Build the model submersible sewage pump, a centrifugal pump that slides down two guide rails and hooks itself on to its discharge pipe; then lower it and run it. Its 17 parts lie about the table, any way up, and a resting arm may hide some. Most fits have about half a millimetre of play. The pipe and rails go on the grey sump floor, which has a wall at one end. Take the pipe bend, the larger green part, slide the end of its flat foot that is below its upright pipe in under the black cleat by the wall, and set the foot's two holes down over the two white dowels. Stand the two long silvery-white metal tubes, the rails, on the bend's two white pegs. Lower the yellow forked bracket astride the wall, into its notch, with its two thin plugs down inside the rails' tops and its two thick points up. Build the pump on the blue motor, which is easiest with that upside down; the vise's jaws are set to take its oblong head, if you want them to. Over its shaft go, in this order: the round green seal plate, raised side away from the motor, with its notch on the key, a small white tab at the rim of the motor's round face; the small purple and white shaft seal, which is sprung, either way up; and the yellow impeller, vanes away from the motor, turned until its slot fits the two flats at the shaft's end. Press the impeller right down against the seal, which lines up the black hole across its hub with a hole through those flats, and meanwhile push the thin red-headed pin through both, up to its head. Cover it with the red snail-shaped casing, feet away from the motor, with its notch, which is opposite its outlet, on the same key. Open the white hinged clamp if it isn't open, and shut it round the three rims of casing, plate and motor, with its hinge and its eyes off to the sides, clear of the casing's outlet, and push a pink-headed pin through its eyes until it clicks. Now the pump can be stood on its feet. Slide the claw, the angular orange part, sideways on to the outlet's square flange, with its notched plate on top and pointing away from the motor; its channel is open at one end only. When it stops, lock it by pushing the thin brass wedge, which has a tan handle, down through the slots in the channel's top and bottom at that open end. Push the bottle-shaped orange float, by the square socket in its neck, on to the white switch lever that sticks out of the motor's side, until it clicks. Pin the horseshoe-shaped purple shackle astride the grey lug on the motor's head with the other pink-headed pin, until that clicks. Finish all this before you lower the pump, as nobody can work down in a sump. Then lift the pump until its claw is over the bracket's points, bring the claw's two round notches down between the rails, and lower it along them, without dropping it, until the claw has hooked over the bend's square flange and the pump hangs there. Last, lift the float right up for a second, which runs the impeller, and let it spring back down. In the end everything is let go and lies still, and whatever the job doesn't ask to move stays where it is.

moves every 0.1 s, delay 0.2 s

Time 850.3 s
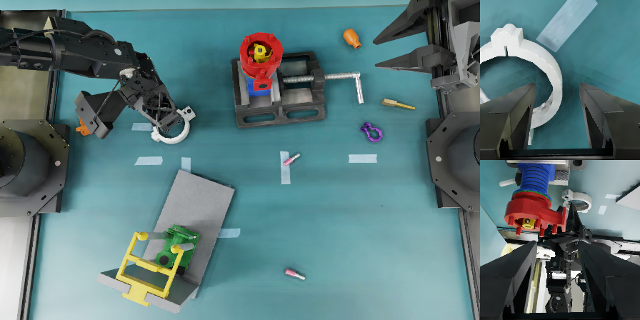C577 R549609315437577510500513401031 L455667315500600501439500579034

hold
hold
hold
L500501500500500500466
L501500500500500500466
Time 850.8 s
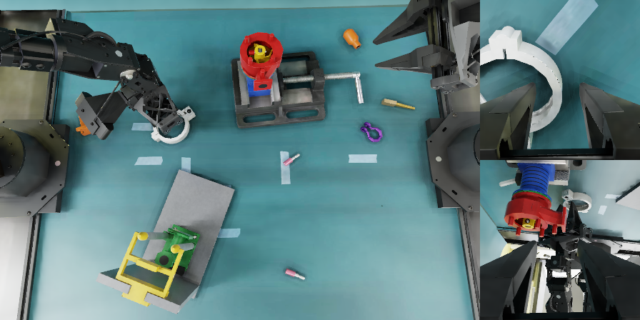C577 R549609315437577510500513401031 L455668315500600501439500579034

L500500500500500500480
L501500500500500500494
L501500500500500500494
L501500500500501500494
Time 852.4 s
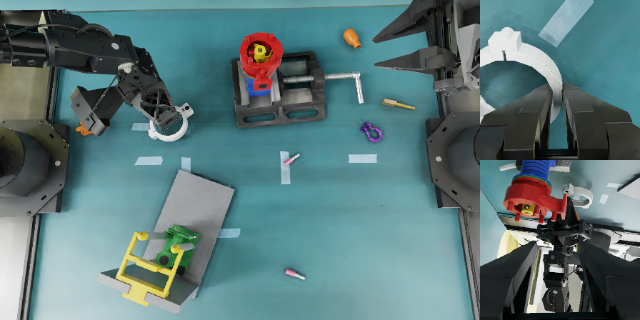C577 R548606314433573511501516401031 L454663315498600500439499579007

R484507489509494511500 L521459485
R483508489510494511500 L522458484501500497494
R483508489509494510500 L522459484501500497494
R483509489510494509500 L522459483
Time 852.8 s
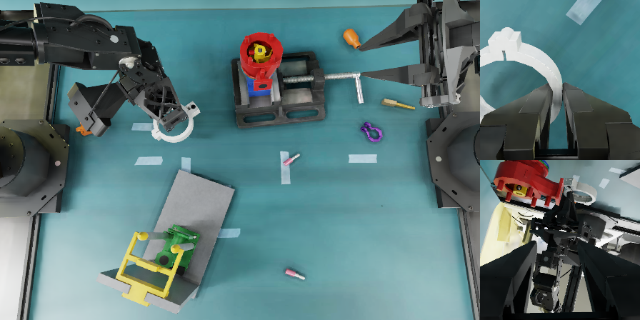C577 R542608311423562513506528404031 L460651311498600500439499580007

R482511490511495509500 L523458483
R482512489512495508500 L522459483500500497494
R478514488514496508500 L522460483
R475516486517496508500 L522461481
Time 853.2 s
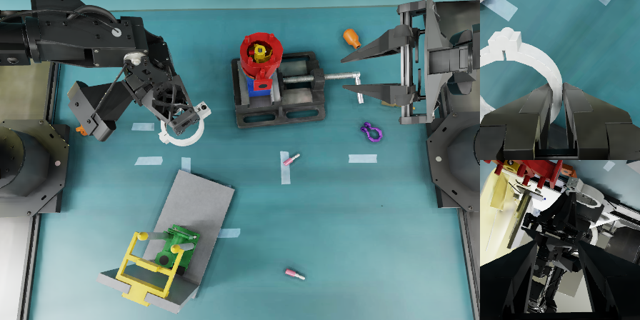C577 R536611307415551515509541409031 L467640305498600500439498580007

R482512490512498505500 L516473486
R483510490514498504500 L511488489
R481511492518498504500 L509500492
R477514487522498502500 L507500494
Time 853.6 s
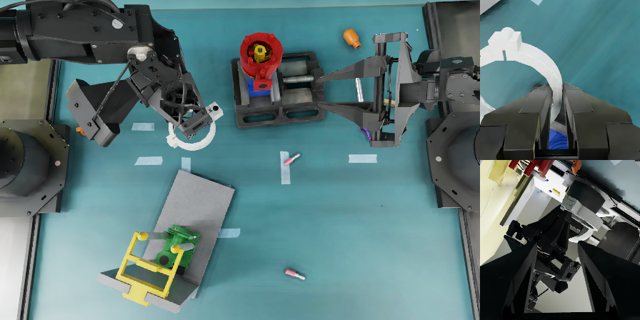C577 R528615303411541519508556418031 L473630301499600501440499580007

R477513485523499502500 L506497495
R478511487523502501500 L504495497
R479509489523503501500 L504494497
R479505490523504502500 L503494497
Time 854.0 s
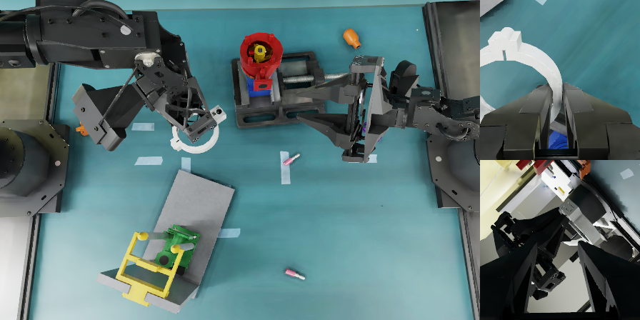C577 R521620300410534526508573432031 L474631300498600500440499580007

R479504491523504502500 L503494497
R480503490524505501500 L503495497
R481502491523506501500 L502496498
R481501490523507502500 L501497499
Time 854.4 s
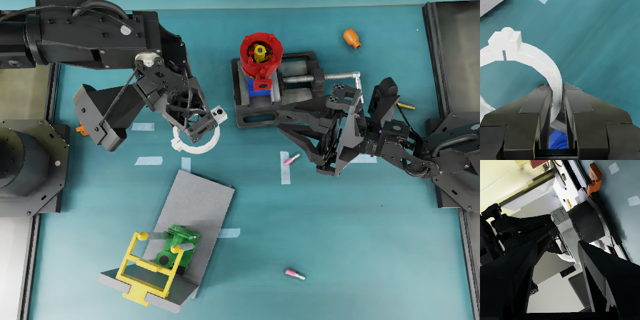C577 R513625296412524540505590457031 L474631300499600500439499580007

R482500491522507502500 L500498500
R483499492521508502500 L500498500
R485498494519508503500
R489497494515506503500
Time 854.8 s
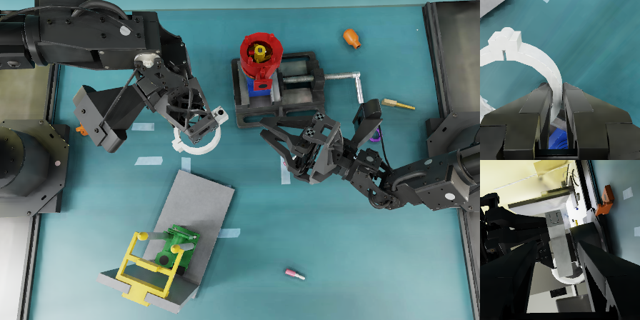C577 R507628294415513551503598479031 L475630299500600500439499580007

R491495497509503502500
R492494500505501501500
R492493501503500501500
R491493502
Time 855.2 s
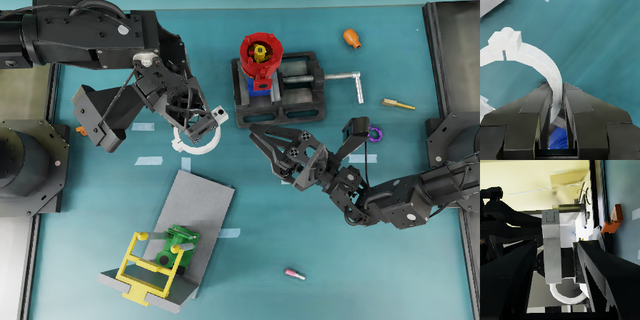C577 R502629293420503559501600497031 L475630299500600500439500580007

R491493504502501502500
R493494504
R496493503
R497492501
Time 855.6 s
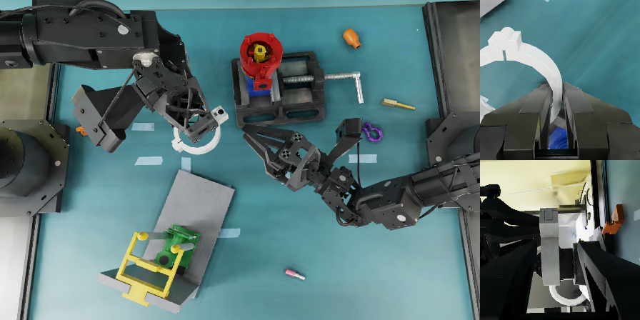C577 R500630293420502560501600498031 L475630299500600500439500580007

R499492501
R499492501
R500492501
R500492501
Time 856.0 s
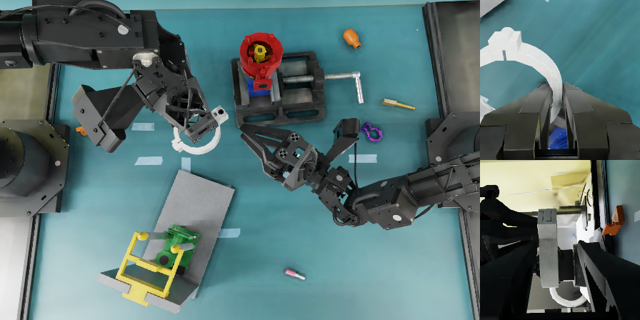C577 R499630293420502560500600498031 L475630299500600500439500580007

R500492502
R500494501
R500494501
R500496500
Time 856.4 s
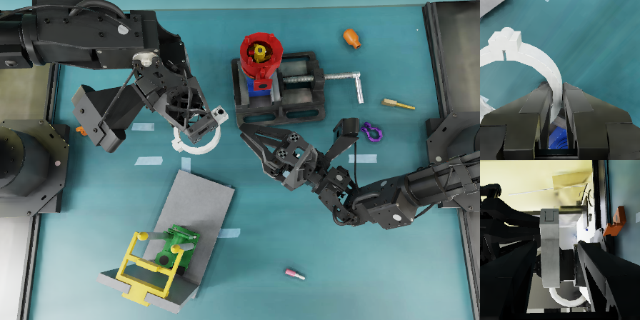C577 R499630293420501560500600499031 L475630299500600500439500580007

R500498499
hold
hold
hold
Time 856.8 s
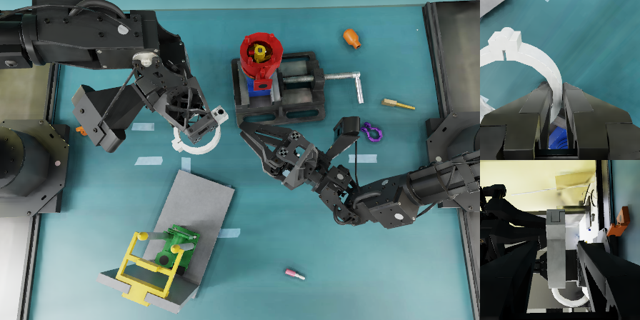C577 R499628294420500560500600499031 L475630299500600500439500580007

R494500505
R489499509
R490500508
R490502507
R489504505500500498500
R491505505
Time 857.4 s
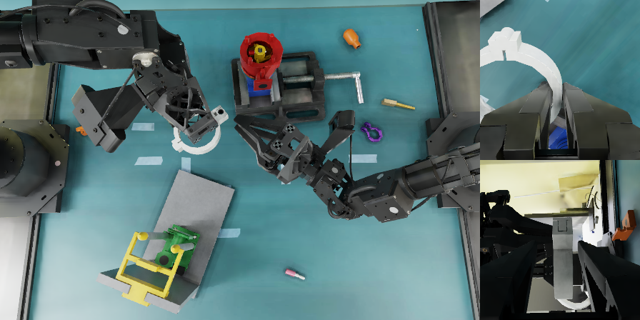C577 R496627296420499560498600499031 L475630299500600500439500580007

R492505505
R492506504
R492506504
R492506503
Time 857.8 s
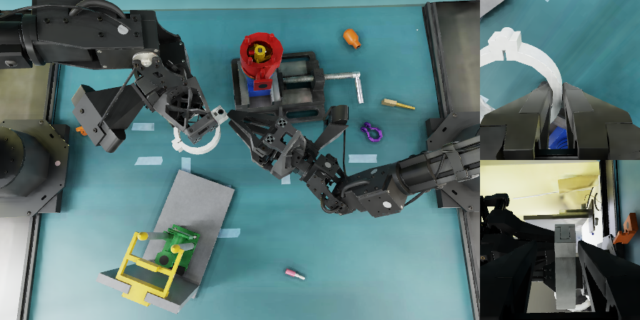C577 R494626298421500561499600499031 L475630299500600500439500580007

R492506503
R492505504
R494505502
R496505501
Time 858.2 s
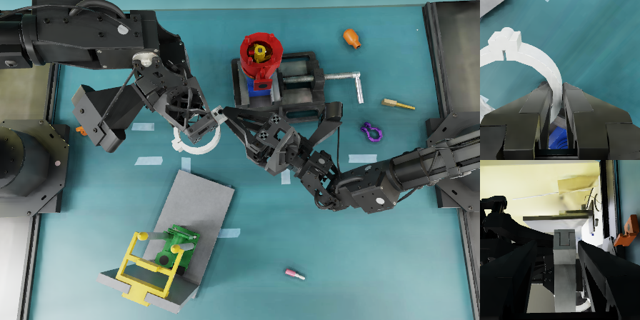C577 R492627300421500561499600499031 L475630299500600500439500580007

R497505499
R498505499
R499505499
R499505499
R499504499500500499476
R499502499500500499476
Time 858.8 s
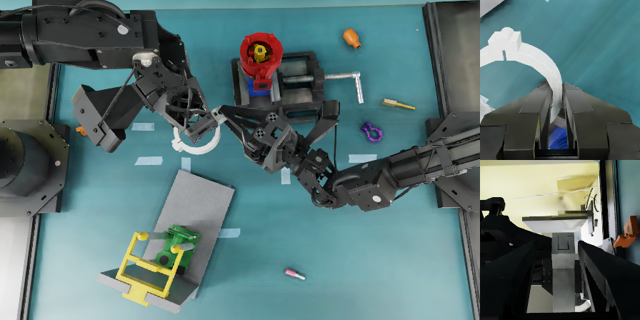C577 R491627300420500561499600499031 L475630299500600500439500580007

R499501499500500500487
R499500499500500500491
R499500499500500500491
R500500500500500500491
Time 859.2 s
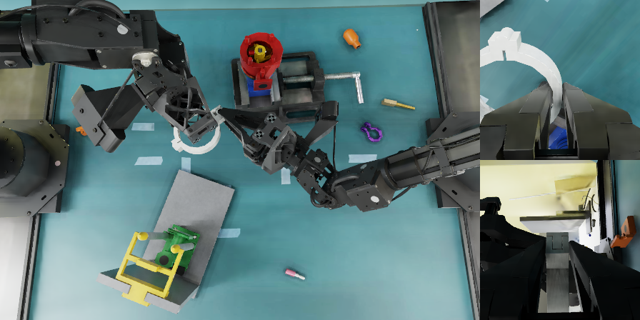C577 R491628300421501561500600499017 L475630299500600500439500580007

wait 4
L498500500500495500494
L496500501500491500494
L494500501500488500494
L494500501500487500494
L492500501499484500494
L491500501499482500494
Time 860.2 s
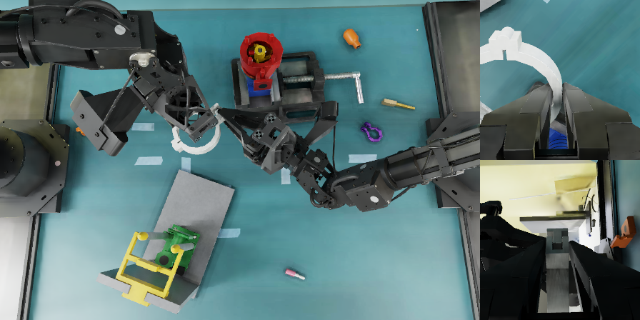C577 R491628300421501561500600499017 L474630299500600501432499574007

L490501500499481500494
L490500500499480500494
L489500499499480500494
L489500499499479500494
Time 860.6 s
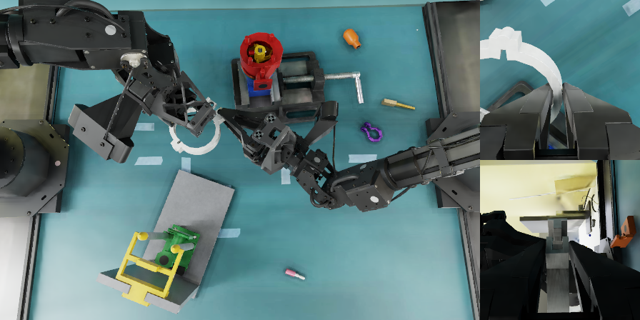C577 R491628300421501561500600499017 L471630299499600501419499558007

L489501499499479500494
L490501499499480500494
L490500498499480500494
L490501497499480500494
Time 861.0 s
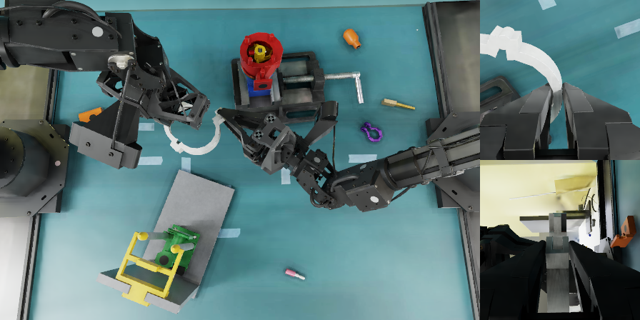C577 R491628300420501561500600499017 L467630299499600500407499537007

L490501496499480500494
L491500495499480500494
L491500495499480500494
L492500494499480501494
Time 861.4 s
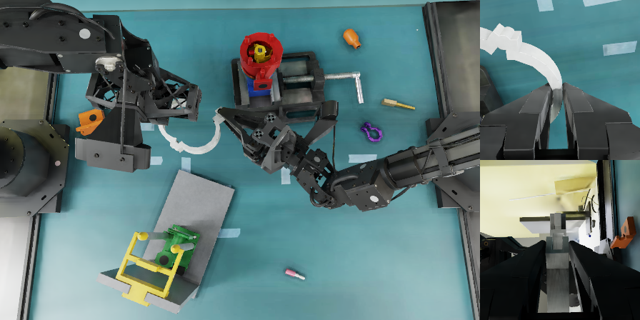C577 R491628300421501561500600499017 L464630297499600499401499513007

L492500493499480501494
L492501493499481500494
L493501492499480500494
L493501492499481500494
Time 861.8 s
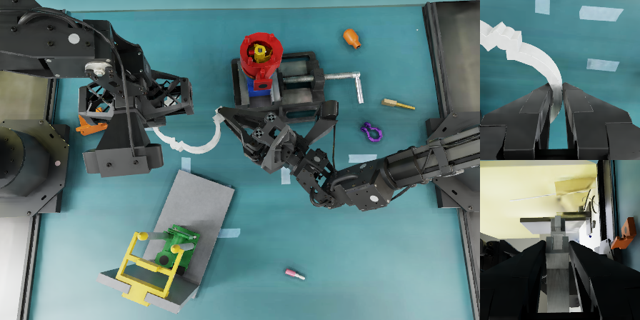C577 R491628300421501561500600499017 L461630295498600498401498488007

L495501494499488500494
L496501495499488500494
L495500494499485500494
L496501495499488501494
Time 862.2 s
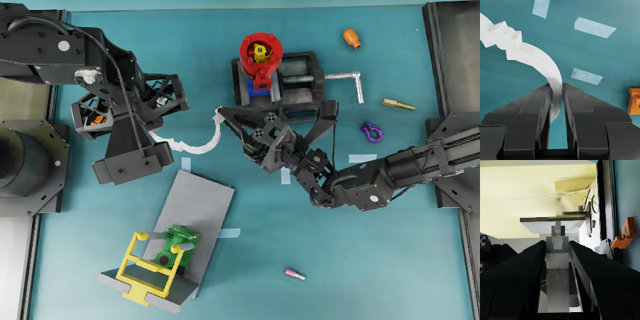C577 R491628300421501561500600499017 L459630293499600497405498470007

L496501494499487501494
L496501493499485501494
L497501494500488500494
L498501497500494500494
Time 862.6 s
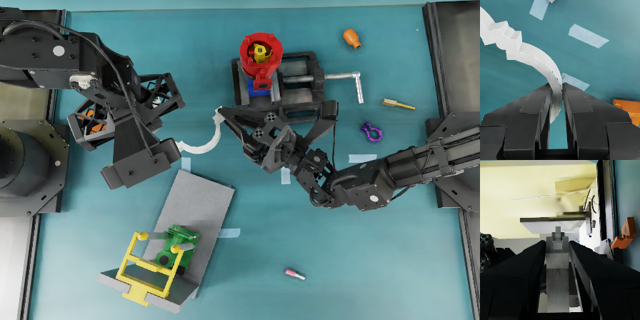C577 R491628300421501561500600499017 L458630291498600497411497454007

L499501499
hold
hold
hold
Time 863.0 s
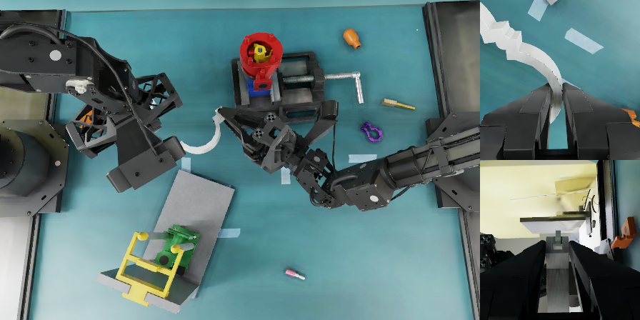C577 R491628300421501561500600499017 L458630290499600496415497448007

hold
hold
L499501500500499500516
L499501500500500500516
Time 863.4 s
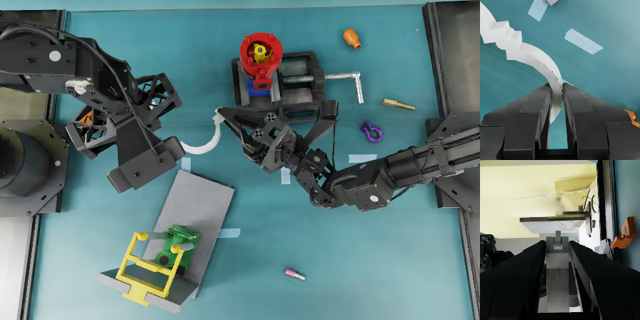C577 R491628300421501561500600499017 L458630290499600496415497447007

L499501500500500501512
hold
hold
hold
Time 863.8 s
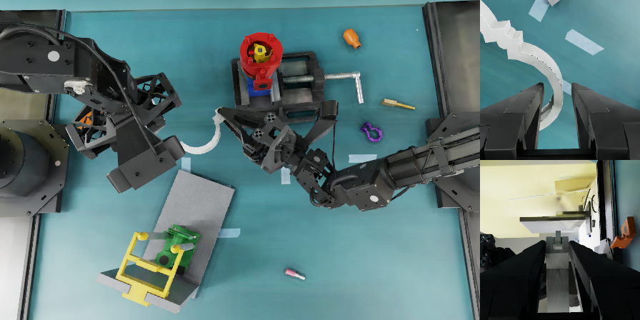C577 R491628300421501561500600499017 L458630290499600497415498447021

hold
L500494500
L500487500
L502474501
L503464502
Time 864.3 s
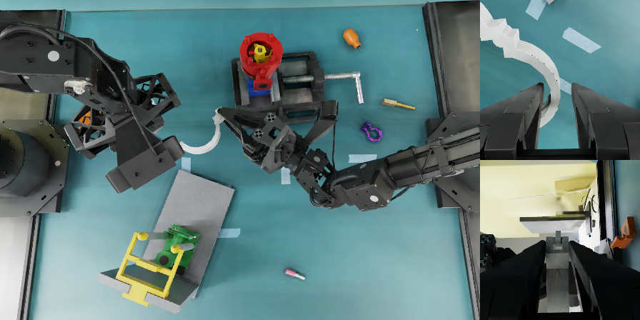C577 R491628300421501561500600499017 L457629290498600496415496447021

L503472501
L502484501
L502492501
L503493501
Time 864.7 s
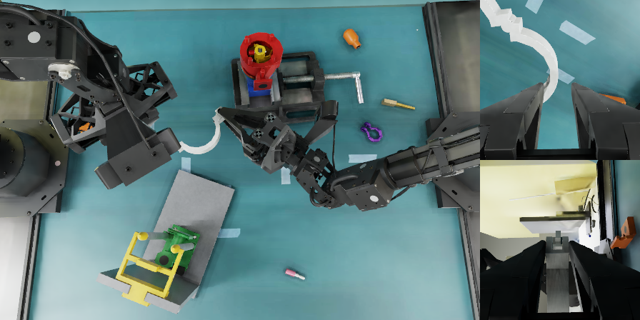C577 R491628300421501561500600499017 L457622290496600496415495447021

L503494501
L503494501
L502496501
L501497501
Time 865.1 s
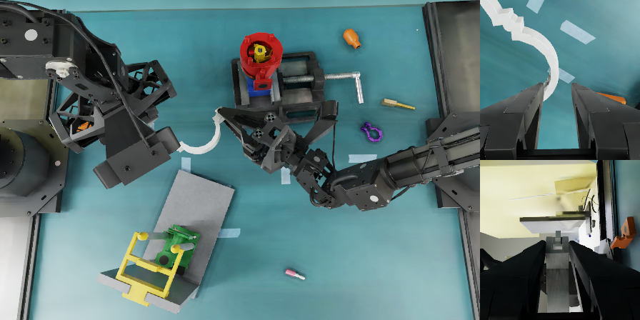C577 R491628300421501561500600499017 L457621290497600496415496447021

L501498501
hold
hold
hold
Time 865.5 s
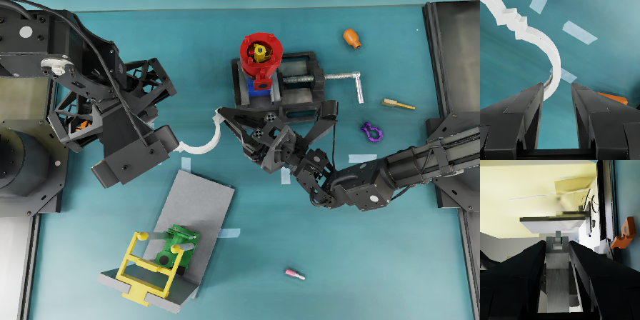C577 R491628300421501561500600499017 L458620290498600497415497447021

L503493508498497497500
L506486516496494495500
L510489528493490491494
L513495534491487489494
L515501537490486487492
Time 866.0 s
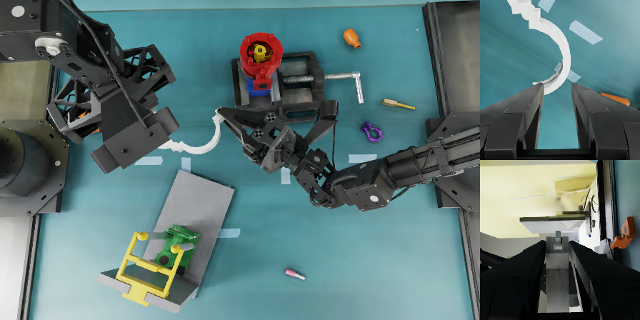C577 R491628300421501561500600499017 L459617293502600493418498443020

L516504536490485486494
L516507536489485487494
L514512535489486488500
L514513535488486488500
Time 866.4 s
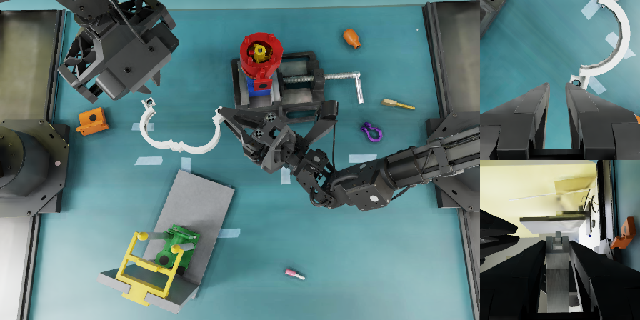C577 R491628300421501561500600499017 L464616307522596485430505429011

L514514534488485489500
L515514534487485489500
L515515533487485488500
R505493502500503500490 L516515533488485488500
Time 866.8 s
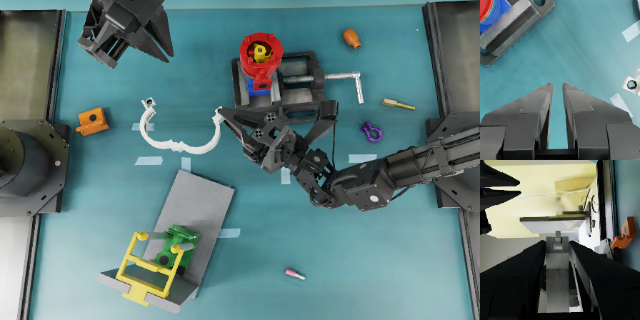C577 R491628300421501561500600499017 L470618320540589479444506417007

R511485504500505500490 L517516533488485488500
R519492506500512501490 L517519520491490492500
R526504508501518501490 L517522510493494495500
R529516508501521501490 L511518500496498498500
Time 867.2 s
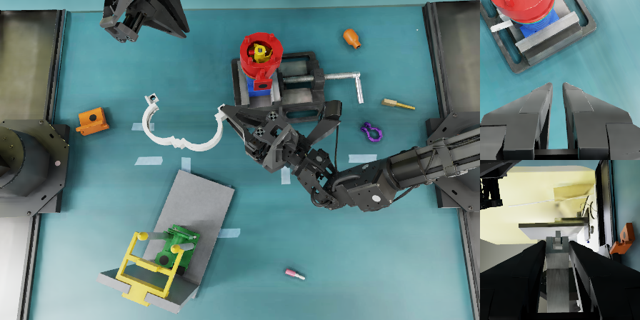C577 R493627301424501565501600499017 L476621332557579478460503408007

R527523508501522500490 L506512497
R527524510501522500490 L502508495
R527523510501522500490 L501508494
R529522512501522501490 L501508494
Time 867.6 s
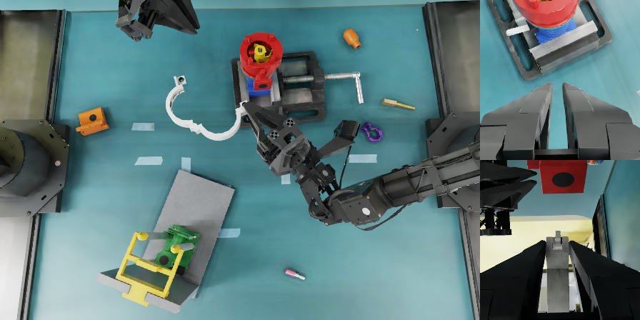C577 R502632304442500581500600500017 L479624335561576478464501407007

R529520514500521501490 L501507494
R527513519500513501490 L501505495
R524506523500506500490 L501503495
R517503519 L500502497
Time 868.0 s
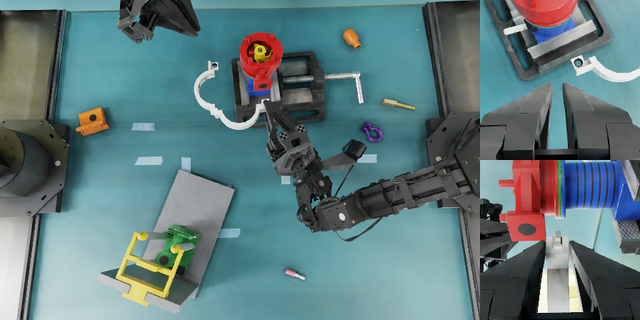C577 R511639308463499593499600501017 L479625334560576477464500407007

R515499522
R513496521
R512496519
R509496519
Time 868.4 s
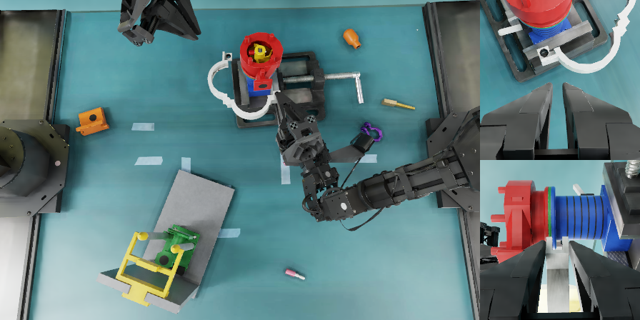C577 R516641313466499594500600501017 L479626333560576476464499407007

R507496516
R506496515
R505497511
R505497510
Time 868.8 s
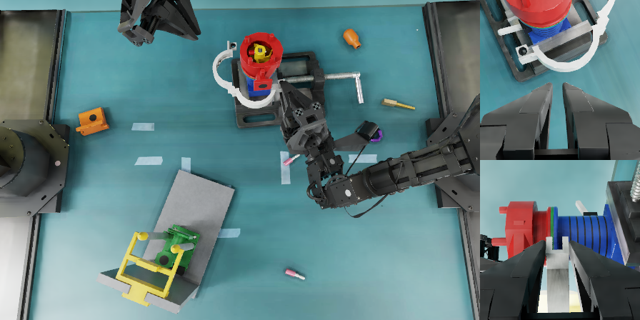C577 R518641319466499594500600501017 L479626333560576476464499407007

R505497510
R505497512
R505497512
R505497510
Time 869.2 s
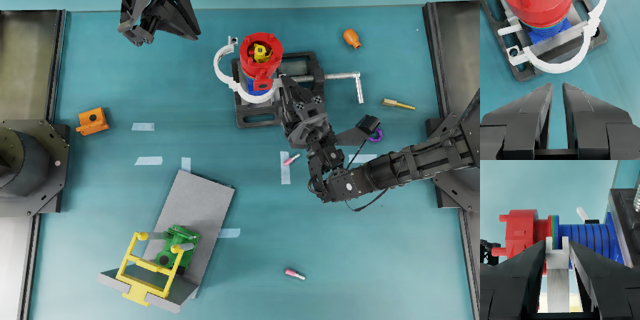C577 R519640321466499594500600501017 L479626333560576476464499407007

R505497507
R504497505
R504497504
R504497504
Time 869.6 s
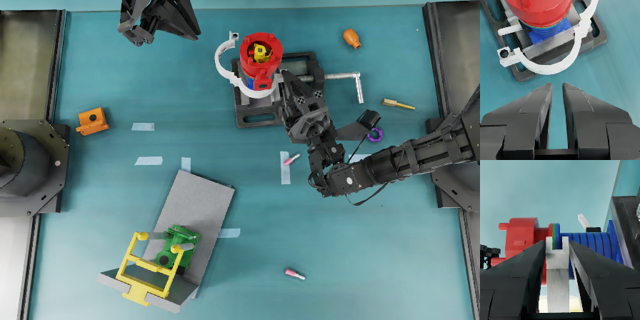C577 R519640323466499594500600501017 L479626333560576476464499407007

R504497504
R503498503
R502500502
hold
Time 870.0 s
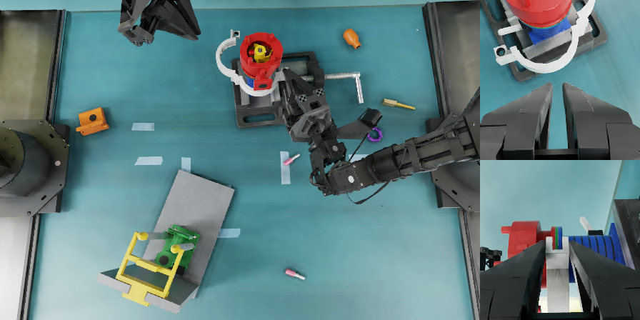C577 R520640324466499594500600501017 L479626333560576476464499407007

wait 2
R501499503
R502499505500502499490
R501499505
R501499502
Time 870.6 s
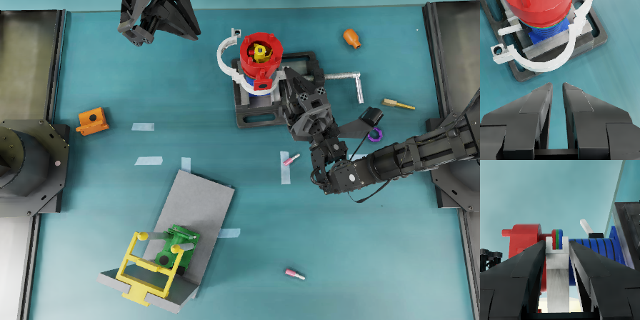C577 R520639325466499594500600501017 L479626333560576476464499407007

hold
hold
hold
hold
hold
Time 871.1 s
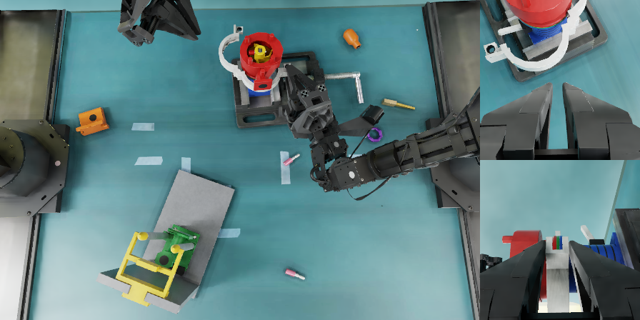C577 R521639326468499595500600501017 L479626333560576476464499407007

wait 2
R498500501
R498500502
R498500504
R498500505
